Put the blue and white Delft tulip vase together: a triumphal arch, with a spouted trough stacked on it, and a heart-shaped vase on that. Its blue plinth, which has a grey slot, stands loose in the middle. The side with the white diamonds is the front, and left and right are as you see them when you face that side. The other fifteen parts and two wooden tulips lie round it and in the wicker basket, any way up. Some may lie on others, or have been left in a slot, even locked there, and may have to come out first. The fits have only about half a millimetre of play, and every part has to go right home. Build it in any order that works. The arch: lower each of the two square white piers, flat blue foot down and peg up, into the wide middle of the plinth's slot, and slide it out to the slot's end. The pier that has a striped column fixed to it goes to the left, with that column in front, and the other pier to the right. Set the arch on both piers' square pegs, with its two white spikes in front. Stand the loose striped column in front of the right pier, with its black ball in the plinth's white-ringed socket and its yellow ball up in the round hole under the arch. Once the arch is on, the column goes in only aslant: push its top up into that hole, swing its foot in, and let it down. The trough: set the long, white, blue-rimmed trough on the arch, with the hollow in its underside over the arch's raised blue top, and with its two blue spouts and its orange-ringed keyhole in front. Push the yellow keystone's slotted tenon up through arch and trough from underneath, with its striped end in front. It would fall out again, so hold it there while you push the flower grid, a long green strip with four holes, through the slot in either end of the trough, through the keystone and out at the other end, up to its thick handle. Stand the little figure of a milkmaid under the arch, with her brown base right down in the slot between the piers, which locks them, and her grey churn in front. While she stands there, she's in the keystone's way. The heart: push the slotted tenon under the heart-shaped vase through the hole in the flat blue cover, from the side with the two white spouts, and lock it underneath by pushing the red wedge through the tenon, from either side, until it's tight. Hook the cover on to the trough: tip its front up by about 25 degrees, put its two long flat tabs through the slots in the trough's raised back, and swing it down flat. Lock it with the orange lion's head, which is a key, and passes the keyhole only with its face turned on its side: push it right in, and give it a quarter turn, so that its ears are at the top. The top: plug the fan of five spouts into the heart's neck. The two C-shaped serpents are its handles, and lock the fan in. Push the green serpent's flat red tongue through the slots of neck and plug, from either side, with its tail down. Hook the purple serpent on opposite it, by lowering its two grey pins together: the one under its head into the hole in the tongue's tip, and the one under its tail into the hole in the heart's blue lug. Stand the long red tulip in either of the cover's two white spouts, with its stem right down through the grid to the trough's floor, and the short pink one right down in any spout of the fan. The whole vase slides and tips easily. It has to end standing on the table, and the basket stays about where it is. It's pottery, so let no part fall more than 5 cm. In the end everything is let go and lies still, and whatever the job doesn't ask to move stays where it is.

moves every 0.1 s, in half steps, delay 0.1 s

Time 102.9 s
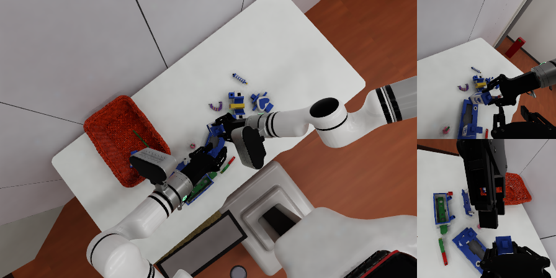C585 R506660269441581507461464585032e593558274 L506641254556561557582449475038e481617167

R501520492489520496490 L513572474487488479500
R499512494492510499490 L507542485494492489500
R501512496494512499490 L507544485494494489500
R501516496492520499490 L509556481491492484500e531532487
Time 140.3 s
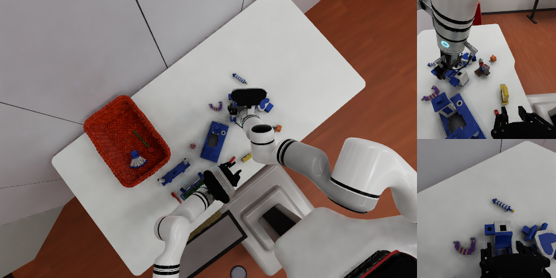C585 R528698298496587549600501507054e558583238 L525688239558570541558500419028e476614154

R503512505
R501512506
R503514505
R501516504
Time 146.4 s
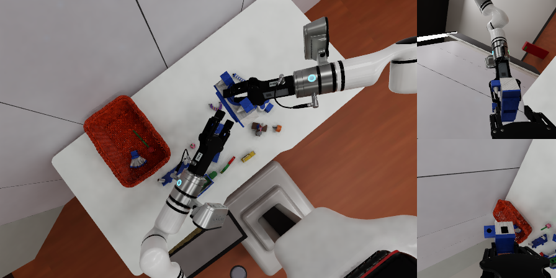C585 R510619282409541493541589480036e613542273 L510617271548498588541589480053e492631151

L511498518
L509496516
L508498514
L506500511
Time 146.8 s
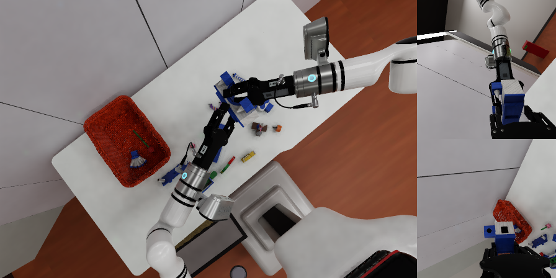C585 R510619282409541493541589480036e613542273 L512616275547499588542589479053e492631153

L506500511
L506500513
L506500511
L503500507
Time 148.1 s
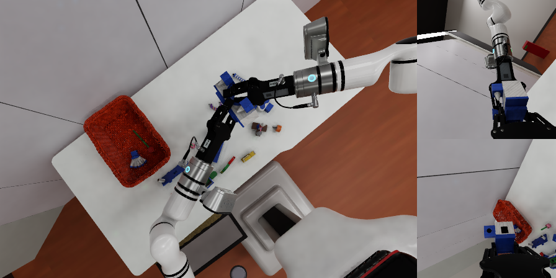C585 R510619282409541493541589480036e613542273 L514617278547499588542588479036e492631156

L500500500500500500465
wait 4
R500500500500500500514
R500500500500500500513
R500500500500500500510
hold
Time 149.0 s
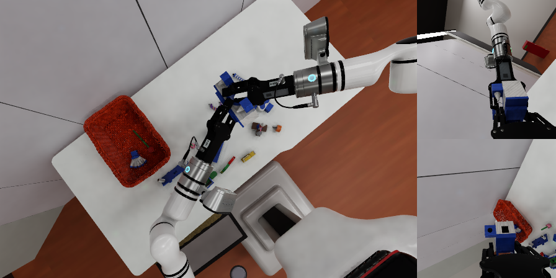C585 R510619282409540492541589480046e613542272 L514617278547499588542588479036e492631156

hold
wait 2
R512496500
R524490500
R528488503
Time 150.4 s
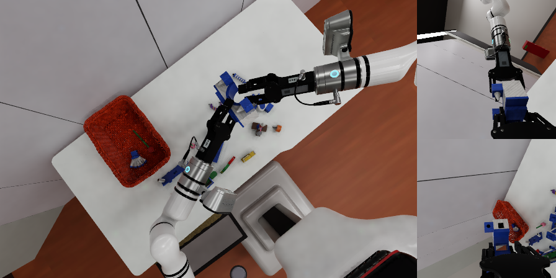C585 R519615283409541493541589480047e619538270 L514617278547499588542588479036e492631156

hold
hold
hold
R527488497 L498504498494500491490
R556478494502498498500 L498508498487498483490
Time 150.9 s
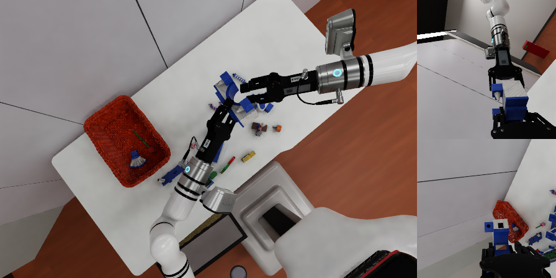C585 R521614283409541492541589480047e621537270 L514617278547499588543587478036e492631156

R567472500504498499500 L494510497485496483490
R538480501 L492508497491496492490
R523496474510488492500 L492512497488496488490
R523508441517476485500 L495516495480496476490
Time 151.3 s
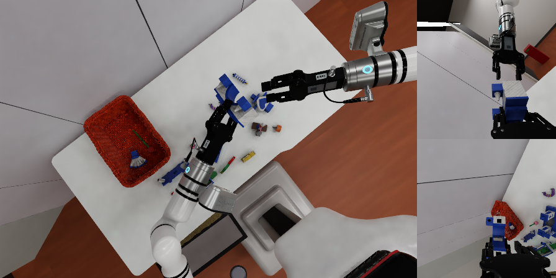C585 R531611281410543491544588483047e628533265 L514618277546502589554579471036e491631154

R513502460514484490500 L492512497486496487490
R511508461512484490500 L492512497486496487490
R516516444517476485500 L493516495480494478490e497498493
R507508459512484492500 L492510497488496488490e501502496
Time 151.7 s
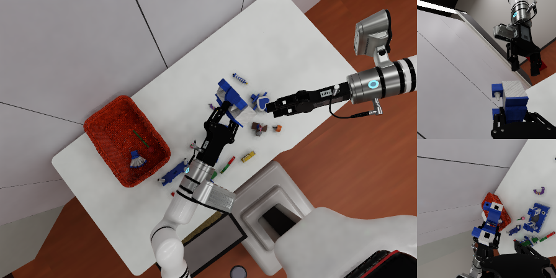C585 R535613271417553483554584499047e629529261 L513621277544506590566565463036e489629153

R506520467509486494500 L494508497490496490490
R513540460512482490500 L497512495483496481490
R512538457510482490500 L495512495486496485490
R508548469505488493500 L492512497486496487490
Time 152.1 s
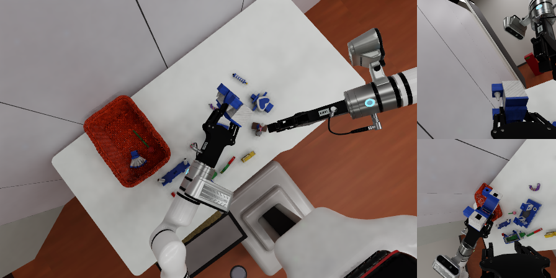C585 R537619263423559478558580513047e627528261 L513622276543510590575552458036e488629152

R505562474505488495500 L494512497484496485490
R511574475501492492500 L492510497486496485490
R507550483501496494500 L496506497491498492490e500500502
R507550481501494494500 L496506499491498492490
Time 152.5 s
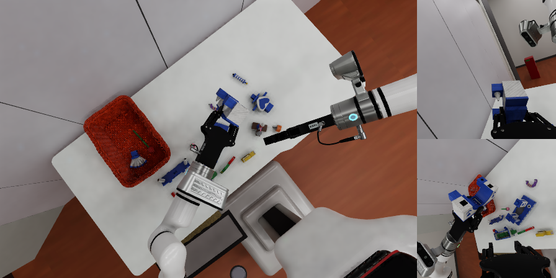C585 R538630258427563475559578521047e623532265 L512625275542515590581538456036e486627151

R506560479503490496500 L498506498488498486490
R509572475501490494500 L498510498485498483490
R507550485501496494500 L496508497490498490490
R507548483501496494500 L496508497491498492490
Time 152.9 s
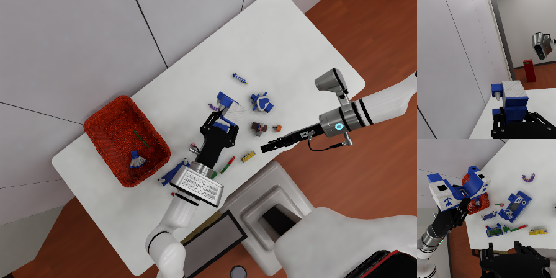C585 R539641254430566472560575527047e619539271 L512626275542518589585525454036e485626151

R508560477503492494500 L496512497486496487490
R511574474503490494500 L496512497484496485490
R507548483501494496500 L496506499491498492490
R507548481499494494500 L496506497491496492490
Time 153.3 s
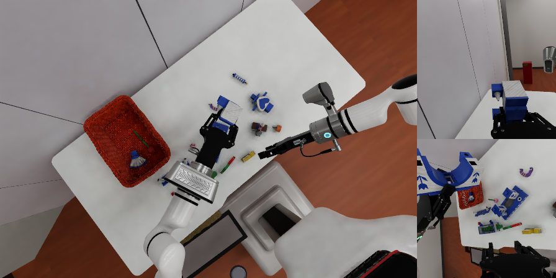C585 R541653250434569470560572533047e616548276 L512628274542522588588512454036e484625151

R506560479503490494500 L496510497486494485490
R509572471503490494500 L494510497486494485490e500500502
R507548481501494496500 L494506499492496490490e504502503
R506548481499496496500 L498506498492496490490
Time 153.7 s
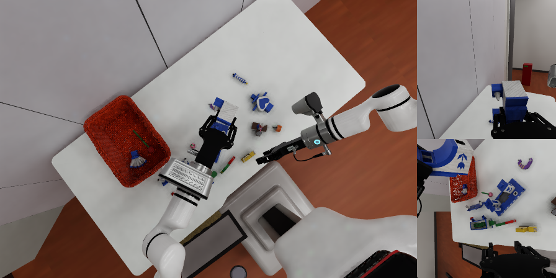C585 R542664246438571467560570539047e613557279 L511630274542525587590499457036e483624151

R500560478503492496500 L496510497488494486490
R504572468501490494500 L496510497486494485490
R502546478501494496500 L496506499492496490490
R486540477 L496506497491494492490
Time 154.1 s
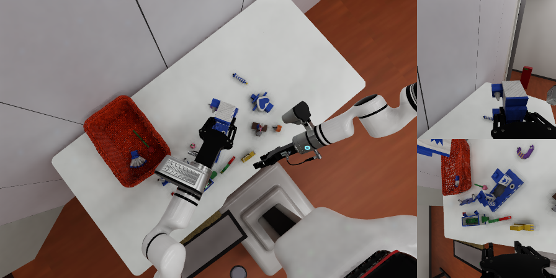C585 R541674243441573466559568544047e611566281 L511631273541528587591485461036e483623151

R470550476 L496510497488492488490
R473554471 L494510497490492490490
R482540476 L494506499492494490490
R494520487 L494508497486492485490
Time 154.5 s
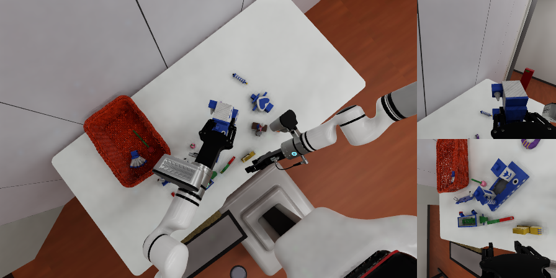C585 R536683239441574466559567545047e609576282 L511633273540531586591474468036e482622151

R501506494e490502498 L492514497480486478490
Re490496498 L495516495480486478490e499500504
R497500495 L495516495480486478490e501500504
R499500494 L497514495480486476490
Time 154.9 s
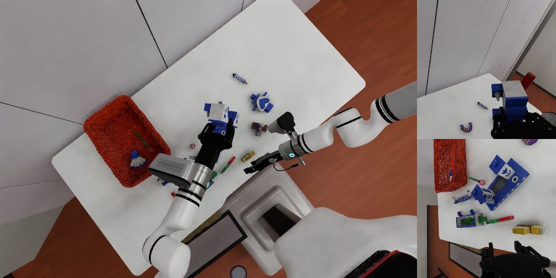C585 R535685238442574466559567544047e608578282 L510636272537537585587454482036e481622151

R501500496 L497514495480488476490
L495516495480486478490
L492516497478486478490
L495514495480488478490
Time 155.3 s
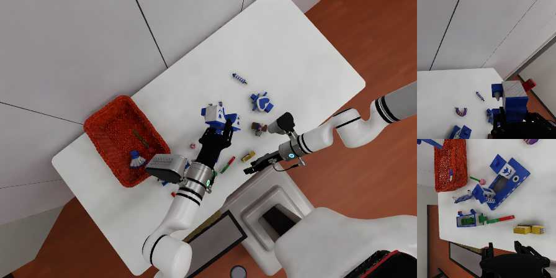C585 R535685238442574466559567544047e608579282 L510639271536543583577436500036e480621152

L492512497482486478490
L494510499488490488490
L492510499488490488490
L492514497483484481490
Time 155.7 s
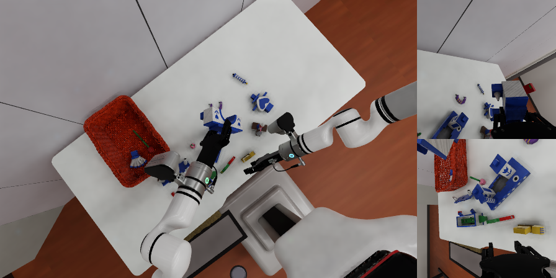C585 R535685238442574466559567544047e608579282 L509642270536548580566426514036e480619154

L492510497488488488490
L496504497
hold
hold
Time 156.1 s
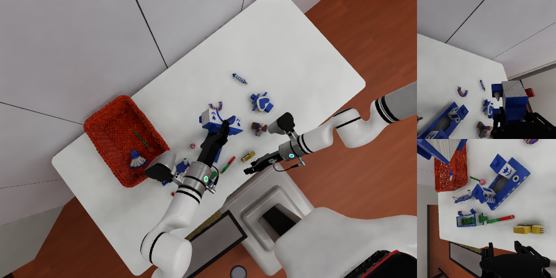C585 R535685238442574466559567544047e608578282 L509643270535550579559422523036e479619154

hold
Re488494498 L496506497492490490490
Re488494498 L494514497483482481490
R496498499 L497516495482480478490
L496514497482478478490
L499514496481480480490
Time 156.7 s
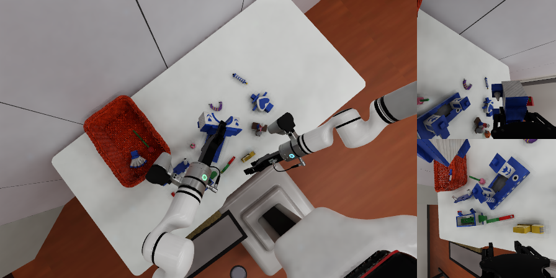C585 R536685238442574466559567544047e607578282 L507646269532555577542419540036e479619155

L501514496483480481490
L500514498484478479490
L501516496482478478490
L499514496482480478490
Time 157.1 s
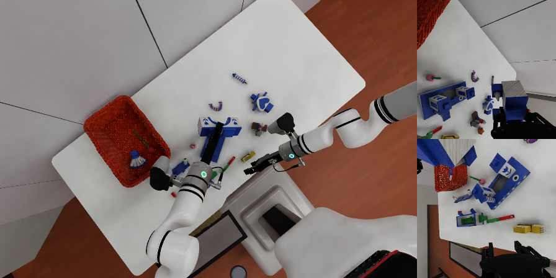C585 R535685237442574466559567544047e607578282 L507649268528561574520421557036e480619157

L496512497484480479490
L496514497482478478490
L498514498482478478490
L498512500484476479490
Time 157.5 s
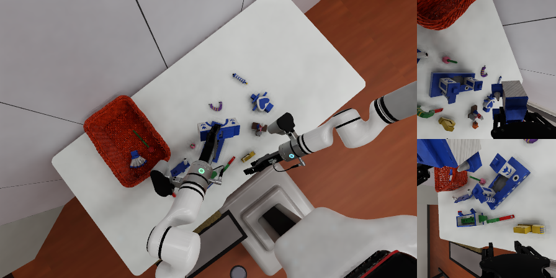C585 R535685237442574466559567544047e607578282 L506653266527567569493429571036e480619160

L496514497484476479490
L498516498483476481490
L496516497483474481490
L498514498485474481490
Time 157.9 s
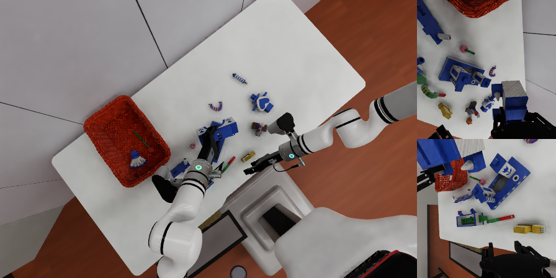C585 R535685237442574466559567544047e607578282 L505656266525571565469442575036e481619163

L496514497485472483490
L498514498485472483490
L500512498487472483490e517512519
L498514498487472483490e519512520
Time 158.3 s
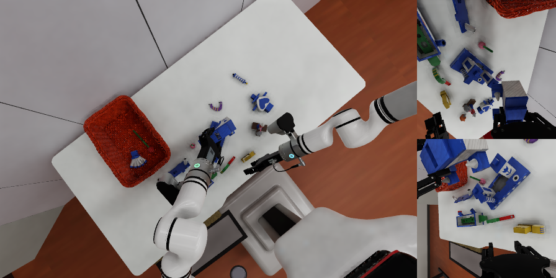C585 R535685237442574466559567544047e607578282 L504659265521575562448455572036e482620165

L503516496485474483490
L501514496485472483490
L498514498484472485490
L498516498484472485490
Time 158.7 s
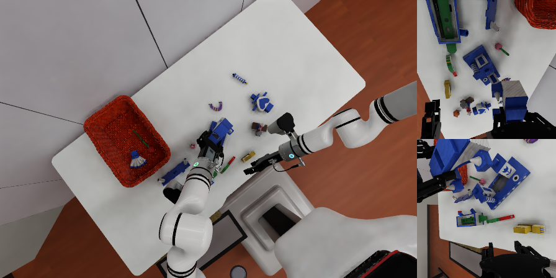C585 R535685237442574466559567544047e607578282 L504662264518580558428471563036e485621169

L498514498487472483490
L499514496487472483490
L499516496485470483490
L498516498485470483490
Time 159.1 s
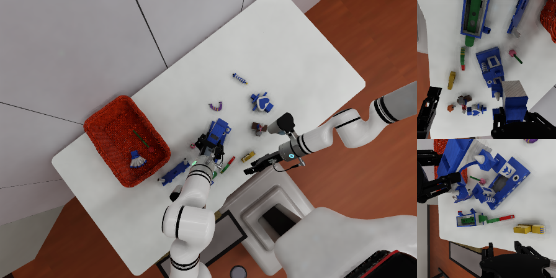C585 R535685237442574466559567544047e607578282 L503666262516584552411489545036e487621173

L498518498485472483490
L500520498492484490490
L502520500
L502518500498498500490
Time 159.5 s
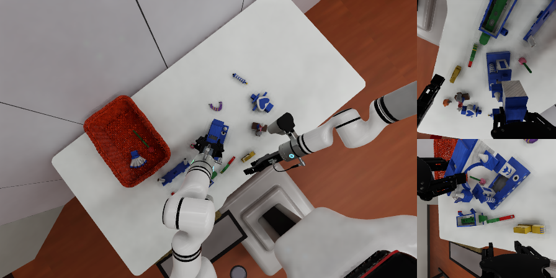C585 R535685237442574466559567544047e607578282 L503670262516586548406498533036e489622175

L500518498
L500516500498498498490
L500518500
L500518498
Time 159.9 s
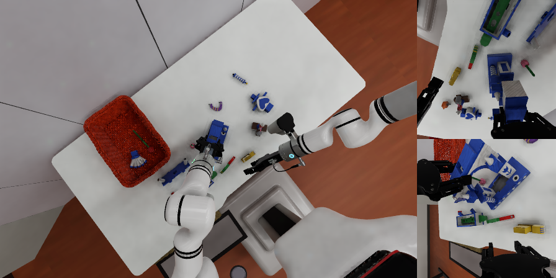C585 R535685237442574466559567544047e607578282 L503672262516587548405499533036e490623175

L500510498
L498504498
hold
hold
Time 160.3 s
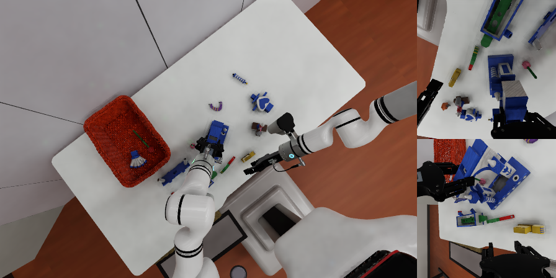C585 R535685237442574466559567544047e606578281 L503674262516587547405500532036e490623174

Re490494498 L500504502
Re490494498 L501506504500498502490
L502504502
hold
L502504502
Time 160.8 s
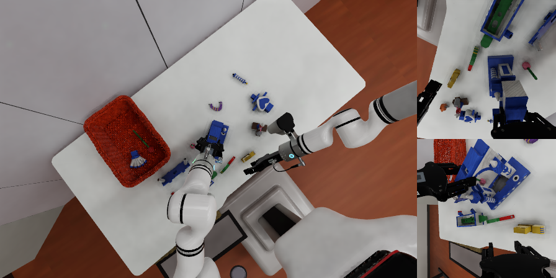C585 R535685237442574466559567544047e605577281 L503675262515587547405499532036e491624174

L500512500
L500512500
L500514498
L500516500
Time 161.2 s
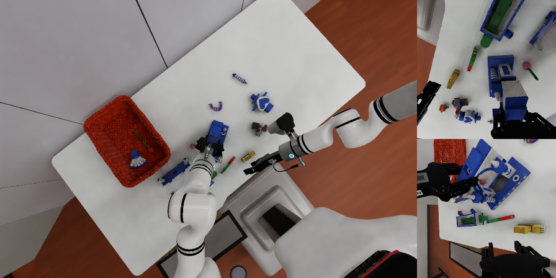C585 R535685237442574466559567544047e605577281 L503676262515587548405499532036e491624174

L500514498
L500508500
hold
hold
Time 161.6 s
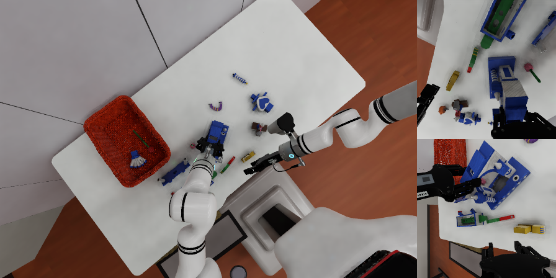C585 R535685237442574466559567544047e605577281 L503678262515587548405499532036e492625173

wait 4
L498502498
L498502498
L498502498
L498502498
L498502498
hold
Re492494499 L498502498498500500518
Re492496499 L498502498498500500518
L498502498500500500515
L502496502
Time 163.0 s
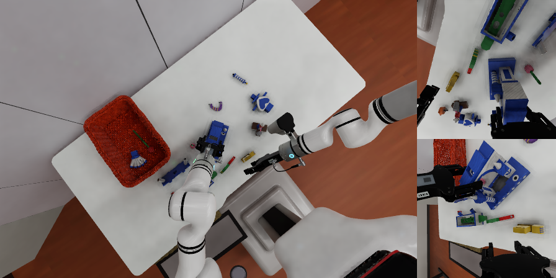C585 R536685238442574466559567544047e604577281 L503679262515587547405499531051e492625173

L502498502
L502498502
hold
L501486496
L498474489
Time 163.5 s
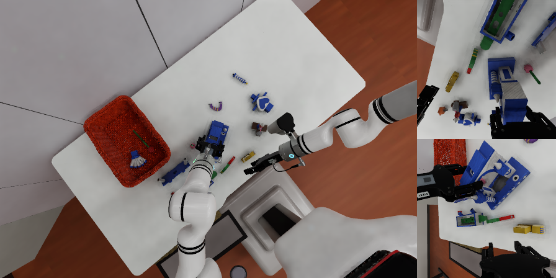C585 R535685238442574466559567544047e604577281 L503678262515587547405499532052e491625173

L492456478
L489444470
L491462482
L497488495
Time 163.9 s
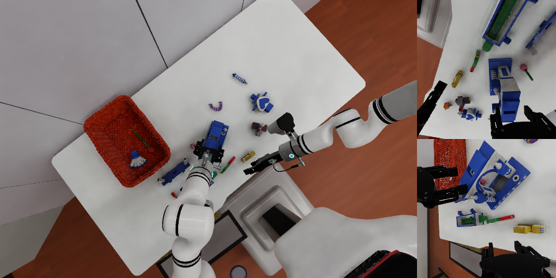C585 R535685237442574466559567544047e604577281 L501670258515587547405499531052e489623172

hold
L502496500
hold
hold
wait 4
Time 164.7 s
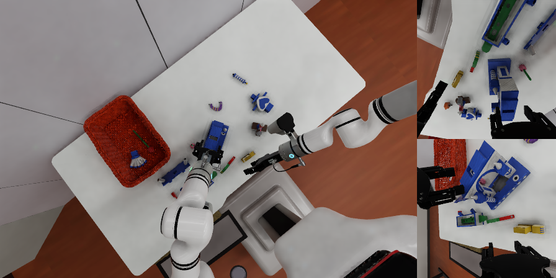C585 R535685237442574466559567544047e604577281 L501669257515587547405499532052e488623172

L502500488495486495509
L502500476487470492509
L505500470487468492506
L507498471489470492500
L506502469487468492500
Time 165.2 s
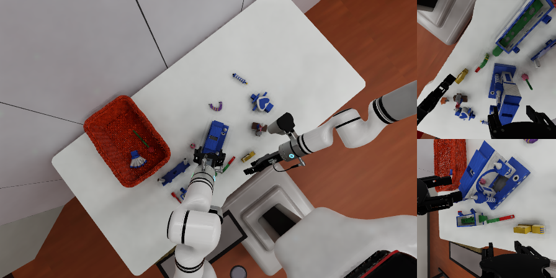C585 R535685237442574466559567544047e604577281 L501669252511590543401507511061e489624172

L506504469487468492500
L507500471488470490500
L507500471488468490500
L505500470489468494500
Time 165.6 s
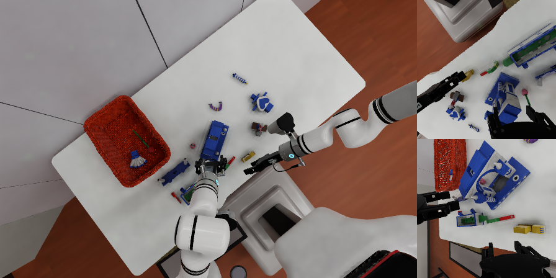C585 R535685237442574466559567544047e604577281 L502669245507593536402514484061e491625174

L507500471489468494500
L507500471489468494500e494494501
L507500471491468494500e486490499
L499498469491468496500
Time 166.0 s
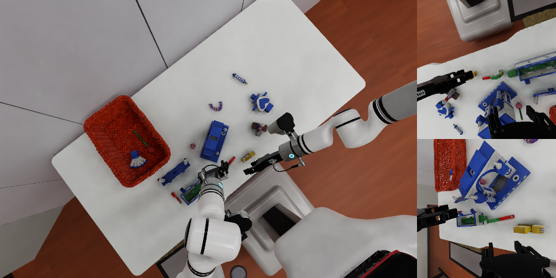C585 R535685237442574466559567544047e604577281 L503669239504595530411517458061e493625175

L501500470491466496500
L505500472491466496500
L507500471491466496500e491492503
L505502472492466497500e486488501
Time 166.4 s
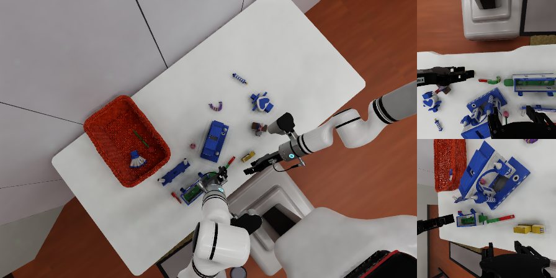C585 R535685237442574466559567544047e604577281 L504669232500597523426515435061e493625177

L494500475492468499500
L496502477490466498500
L497504483492466499500
L497508485492466499500e493490505
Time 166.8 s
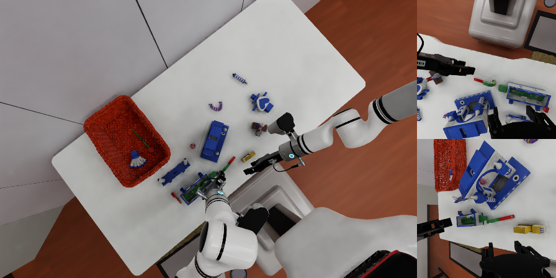C585 R535685237442574466559567544047e604577281 L503670227496599517446512416061e493623178

L494508487492466501500e487486504
L483506491493466503500
L485510493493464503500
L489512494494464501500
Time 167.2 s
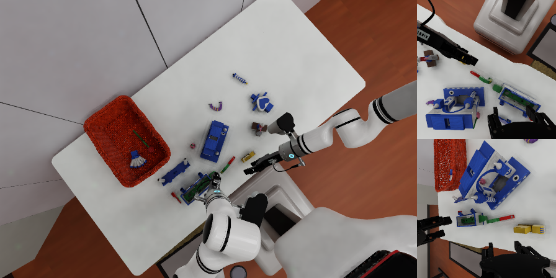C585 R535685237442574466559567544047e604577281 L501671224492599510471507405061e492622179

L489512494494466501500e491488506
L487514494493466503500e487486504
L483516495495466505500
L485522493495464505500
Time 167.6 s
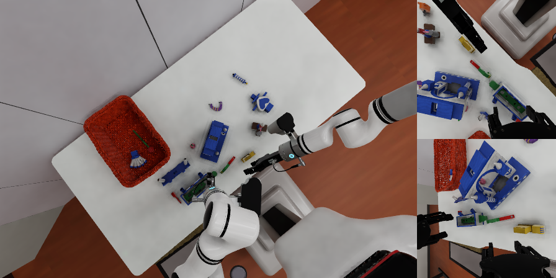C585 R535685237442574466559567544047e604577281 L498674223489599503498503400061e492621180

L487526494495464505500
L489532494495464505500e496496501
L489536492495464505500e492494499
L483536493497466508500
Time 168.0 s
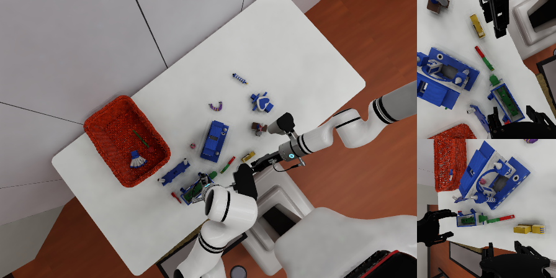C585 R535685237442574466559567544047e604577281 L496680221485599496526500403061e493621181

L483538493497466508500
L491538492495468505500
L493534493497472506500e499496504
L495526495497480504500e491490503
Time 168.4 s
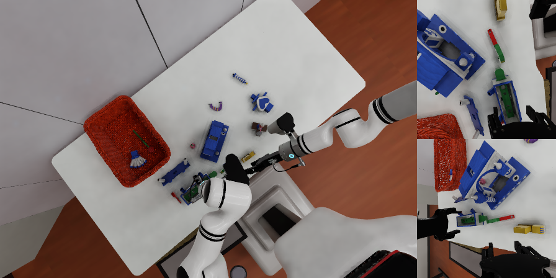C585 R535685237442574466559567544047e604577281 L492687220482598489549499413061e494622181

L492512499498490502500
L494510499500490502500
L496514499499488504500
L496516497497488504500e495492505
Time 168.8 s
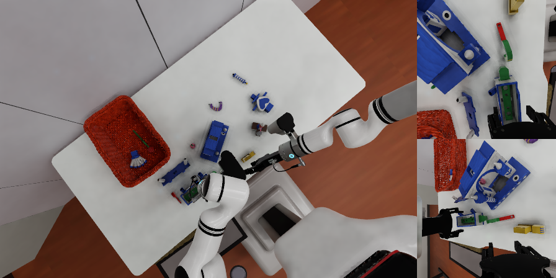C585 R535685237442574466559567544047e604577281 L491690219481597486558500418061e493621182

L498516498498488502500e491488504
L492512501500488502500
L492510499499490504500
L496506499
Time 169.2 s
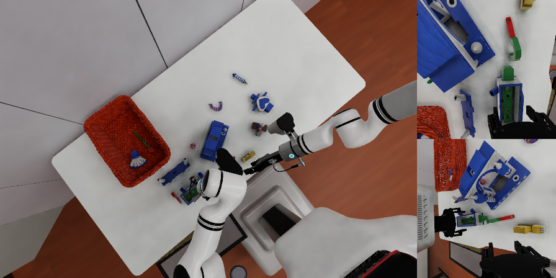C585 R535685237442574466559567544047e604577281 L490693218481597484565500424061e493620183

hold
hold
hold
L498516498
L496528497
